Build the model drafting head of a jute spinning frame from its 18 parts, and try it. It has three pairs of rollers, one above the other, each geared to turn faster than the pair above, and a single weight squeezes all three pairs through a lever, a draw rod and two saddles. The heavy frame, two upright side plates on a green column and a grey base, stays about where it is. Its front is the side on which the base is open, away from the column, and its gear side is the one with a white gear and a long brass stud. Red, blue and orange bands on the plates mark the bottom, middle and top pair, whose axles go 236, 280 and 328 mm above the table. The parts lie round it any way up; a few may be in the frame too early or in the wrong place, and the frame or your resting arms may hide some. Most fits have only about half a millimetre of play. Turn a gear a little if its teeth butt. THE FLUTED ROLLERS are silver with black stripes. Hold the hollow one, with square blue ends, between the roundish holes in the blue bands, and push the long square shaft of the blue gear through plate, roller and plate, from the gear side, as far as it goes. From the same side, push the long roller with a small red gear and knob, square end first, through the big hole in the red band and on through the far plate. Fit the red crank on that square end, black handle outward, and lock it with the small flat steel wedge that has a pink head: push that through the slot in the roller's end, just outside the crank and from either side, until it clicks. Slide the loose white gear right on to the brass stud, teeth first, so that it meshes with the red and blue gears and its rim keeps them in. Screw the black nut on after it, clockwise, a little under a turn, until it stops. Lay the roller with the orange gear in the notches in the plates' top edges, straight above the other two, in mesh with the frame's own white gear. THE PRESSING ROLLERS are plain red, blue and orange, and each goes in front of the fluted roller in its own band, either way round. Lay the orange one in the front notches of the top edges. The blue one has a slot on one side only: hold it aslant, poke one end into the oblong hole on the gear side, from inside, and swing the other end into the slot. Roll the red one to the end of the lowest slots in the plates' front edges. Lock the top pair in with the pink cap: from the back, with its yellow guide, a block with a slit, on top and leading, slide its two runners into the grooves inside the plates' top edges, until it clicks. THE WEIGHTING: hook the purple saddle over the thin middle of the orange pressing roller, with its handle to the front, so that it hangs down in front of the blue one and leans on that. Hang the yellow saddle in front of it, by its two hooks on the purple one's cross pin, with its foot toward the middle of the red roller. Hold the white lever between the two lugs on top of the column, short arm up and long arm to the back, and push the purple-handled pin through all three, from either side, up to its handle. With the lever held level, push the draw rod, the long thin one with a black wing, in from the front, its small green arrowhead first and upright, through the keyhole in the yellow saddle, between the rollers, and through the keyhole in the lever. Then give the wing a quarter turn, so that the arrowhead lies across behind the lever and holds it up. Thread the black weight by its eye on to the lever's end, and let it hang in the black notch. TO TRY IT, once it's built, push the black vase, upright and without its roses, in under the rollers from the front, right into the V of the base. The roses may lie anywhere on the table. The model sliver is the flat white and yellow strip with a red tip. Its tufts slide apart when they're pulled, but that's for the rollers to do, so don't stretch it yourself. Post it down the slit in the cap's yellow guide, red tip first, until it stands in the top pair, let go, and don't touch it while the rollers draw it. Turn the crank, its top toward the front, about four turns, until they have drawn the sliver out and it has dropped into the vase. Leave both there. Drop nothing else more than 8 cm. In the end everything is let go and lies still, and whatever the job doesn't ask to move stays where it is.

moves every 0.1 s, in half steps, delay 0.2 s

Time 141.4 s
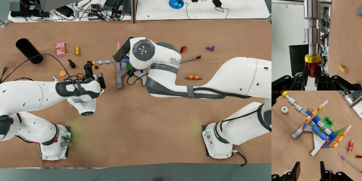C567 R500693365494591540562472574044e615627294 L427735398492519598501598481017e377627288

L532504504
L532502504
L529500504
L529498504
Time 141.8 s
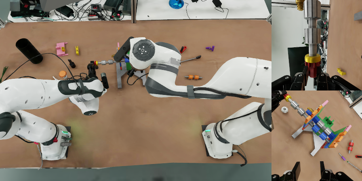C567 R500693365494591540562472574044e615627294 L432735399493521597502598479017e378627290

L521498503
L518498503
L517498504
L517496504
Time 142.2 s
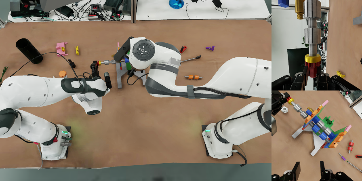C567 R500693365494591540562472574044e615627294 L436736399493521597502598479017e380627294

L518496503
L518496503
L518496503
L513496503
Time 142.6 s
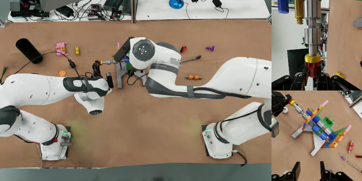C567 R500693365494591540562472574044e615627294 L439736399493521597502598479017e381627296

L506496501
L501496502
L498494501
L498492501506498501490
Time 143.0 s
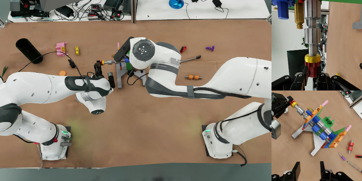C567 R500693365494591540562472574044e615627294 L441736399493522597502598478017e382627297

L498492501506498501490
L497492500
L497494500
L497494500
L497494500
L497494500
L497494500
L499496498
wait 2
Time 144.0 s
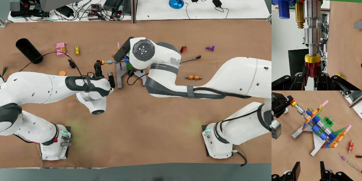C567 R500693365494591540562472574044e615627294 L441735400492520598501598480017e382627298

hold
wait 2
L506498501506500498490
L510498499512500498490
L510500499509500498490
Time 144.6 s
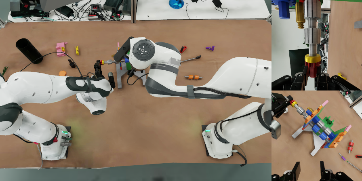C567 R500693365494591540562472574044e615627294 L441735400492519598501598481017e383628299

L511506501
L508506504
L507502505
L504498505
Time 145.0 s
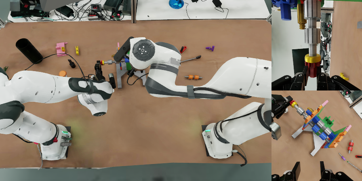C567 R500693365494591540562472574044e615627294 L441735399491516598501599484017e384628301

L504498505
L504498505
L503498503
L503498503
L503500503
L503500503
L503500503
L503500503
L503500503
L503500503
L503498503
L503498503
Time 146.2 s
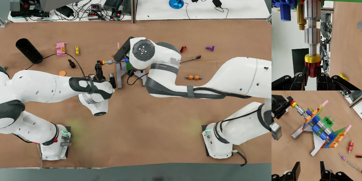C567 R500693365494591540562472574044e615627294 L442735399491516598502599485017e384628301

L503498503
L503498503
L503498503
L503498503
L503498503
L501498504
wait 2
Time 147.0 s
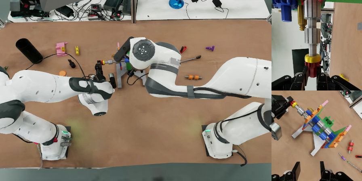C567 R500693365494591540562472574044e615627294 L442735399492515599502599485017e384628301

hold
L497500503
L497500503
L497500503
L497500503
L497502503
L498502504
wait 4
L506502501
L511504501
L513504500
L510504499
L507504499
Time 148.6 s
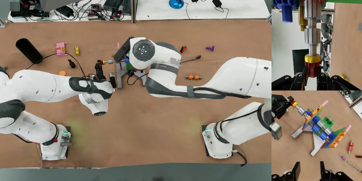C567 R500693365494591540562472574044e615627294 L443734400492515599502599485017e384628302

L506502498
L504500499
L504500499
L504500499
L504500499
L504500499
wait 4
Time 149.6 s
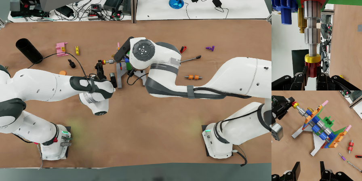C567 R500693365494591540562472574044e615627294 L443735400492515598502599485017e385628303

hold
L505500496
L509500498
L506500498
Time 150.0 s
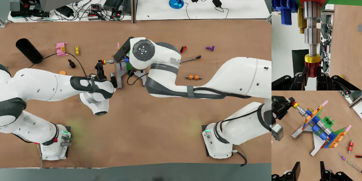C567 R500693365494591540562472574044e615627294 L444735400492515599502599485017e385628303

L504500499
hold
hold
hold
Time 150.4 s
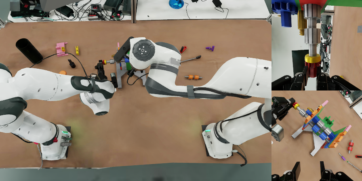C567 R500693365494591540562472574044e615627294 L444735400492515599502599485017e385629304

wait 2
L509498498
L520500499
L518500500
L521502501
L520502499
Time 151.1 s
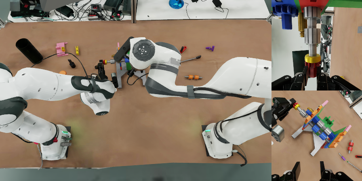C567 R500692365494591540562472574044e615627294 L446734400492515599501599485017e386629304

L520502499
L520502499
L520502499
L520502499
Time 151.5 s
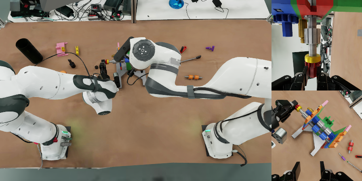C567 R500692365494591540562472574044e615627294 L449735400493515599501599485017e387629307

L514502498
L509502498
hold
hold
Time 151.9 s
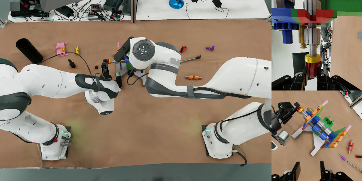C567 R500692365494591540562472574044e615627294 L452735401493515599501599485017e388630308

L497500497
L497500497
L496500498
L496500498
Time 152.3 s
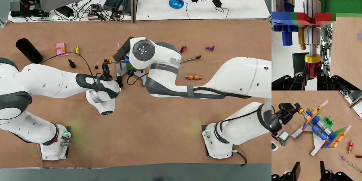C567 R500692365494591540562472574044e615627294 L452735401493515599501599485017e388630309

L496500498
L496500498
L493500498
L496500498
L496500498
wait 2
L501498502
L506498501
L506498501
L506500501
hold
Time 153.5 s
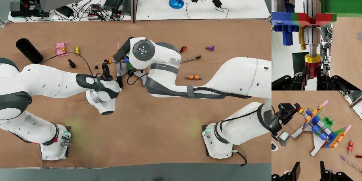C567 R500692365494591540562472573044e615627294 L453734400492515599502599485017e388630309

hold
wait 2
L504502502
L511502501
L510500502
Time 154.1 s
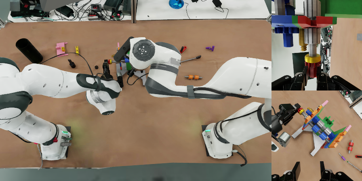C567 R500692365494591540562472573044e615627294 L453735400492515599502599485017e389630310

L508502501
L504502502
L503500500
hold
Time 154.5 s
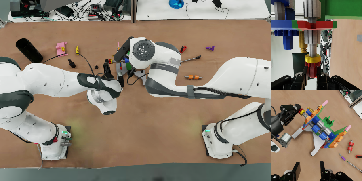C567 R500692365494591540562472573044e615627294 L454735401492515599502599485017e389631310

hold
L504500499
L510500499
L510500499
L507500499
L504502499
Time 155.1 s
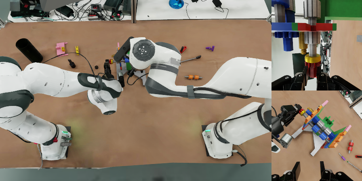C567 R500692365494591540562472573044e615627294 L455735401492515599502599485017e389631311

hold
hold
hold
hold
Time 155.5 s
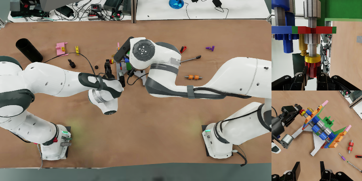C567 R500692365494591540562472573044e615627294 L456735401492515599502599485017e390631312

L506500501503500500490
L510500499508498501490
L508500501506498501490
L508502501
L507502502
L504500502
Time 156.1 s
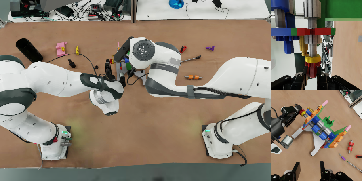C567 R500692365494591540562472573044e615627294 L456734401490512599501599488017e391632313

hold
hold
hold
hold
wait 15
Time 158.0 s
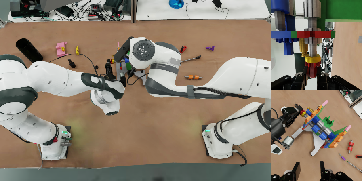C567 R500692365494591540562472573044e615627294 L457735401491513599502599488017e391632314

hold
L507498502
L513498503
L513500503
L510500502
L508502501
L507502502
L507502502
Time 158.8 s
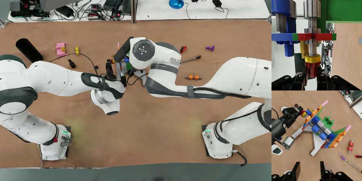C567 R500692365494591540562472573044e615627294 L457734401491513599502599488017e392632314

L507502502
L507502502
L507502502
L506502501
L504500502
L500500500
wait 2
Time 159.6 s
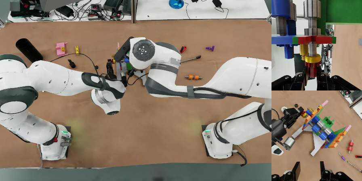C567 R500692365494591540562472573044e615627294 L458735401491513599502599487017e392633315

L506500501
L511500501
L511500501
L508498501
L504498499
hold
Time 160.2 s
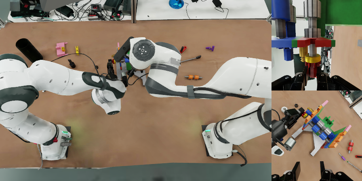C567 R500692365494591540562472573044e615627294 L460735401491513599503599487017e392633315

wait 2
L507498499
L513498500
L513498500
L507500499
